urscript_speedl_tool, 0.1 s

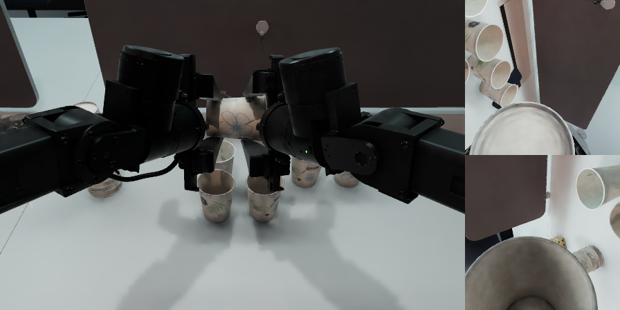R 22 323 456, -41 42 81, -1 88 -47, 67. L -21 322 457, 43 43 80, 1 -88 47, 56. Camera 583, 0 65 76, 100 0 0

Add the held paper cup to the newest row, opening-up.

speedl(in_tool([-0.003, 0.000, 0.003, 0.00, 0.00, 0.00]), a=5) # right
rq_move(85) # right
speedl(in_tool([0.000, 0.000, 0.000, 0.00, 0.00, 0.00]), a=5) # left
rq_move(16) # left
